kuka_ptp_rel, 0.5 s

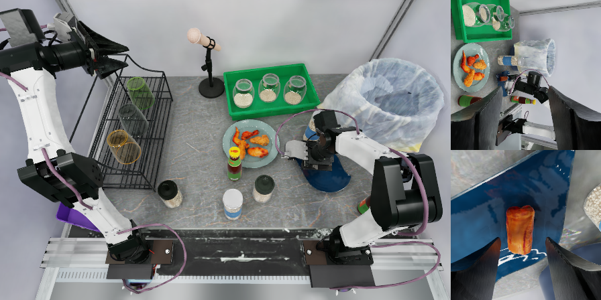R joints 6 92 52 -36 -2 -80, 307 -298 42, 23 6 -97, 97 -6 23, 50. L joints 21 107 128 -60 61 -39, 422 301 419, 67 -68 -30, 1 -39 92, 48. Camera -115 15 860, 50 3 -87, 1 -100 -3

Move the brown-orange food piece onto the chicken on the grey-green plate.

R: PTP_REL {A1 -0.09, A2 1.51, A3 -0.67, A4 2.08, A5 -0.02, A6 -0.09}
R: GRIP(50.6)
L: GRIP(48.2)
